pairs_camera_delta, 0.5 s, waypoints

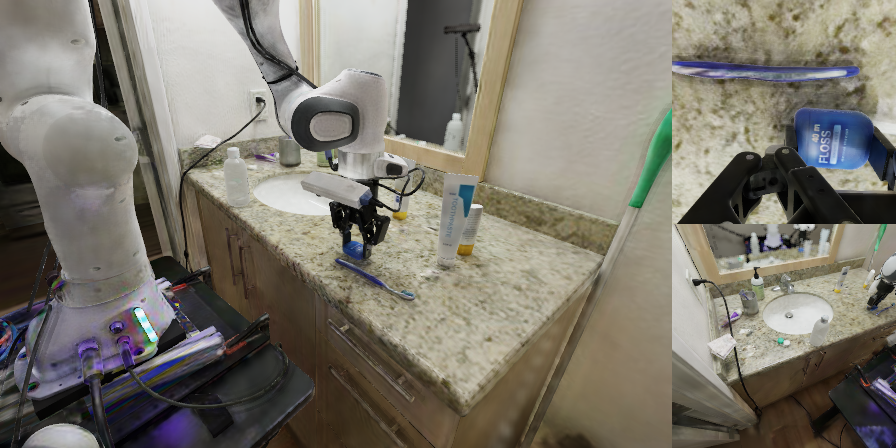R 44 54 710, -1 90 44, -73 -31 61, 54. Camera 386, 1 -89 -45

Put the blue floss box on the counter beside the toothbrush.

position x=-4 y=+2 z=+3 rotation rx=+0.4 ry=+0.0 rz=-0.1 grip=-40
